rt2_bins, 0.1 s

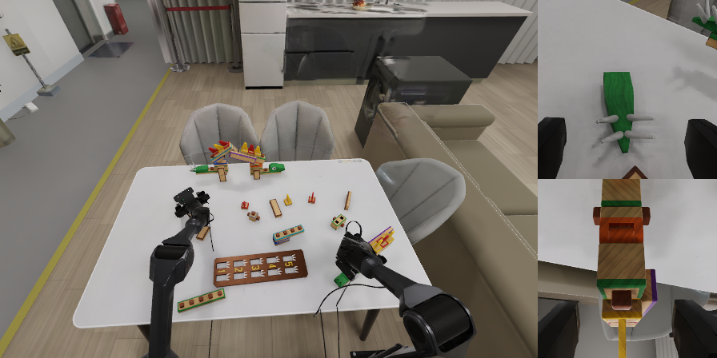R 312 -344 133, 36 -60 -71, 86 50 0, 60. L 626 346 55, 75 45 -47, 56 -83 9, 80. Camera -68 23 907, 69 -3 -72, -5 -100 0

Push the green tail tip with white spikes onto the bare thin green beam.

0 128 128 128 128 128 128 62 128 128 128 128 128 128 0
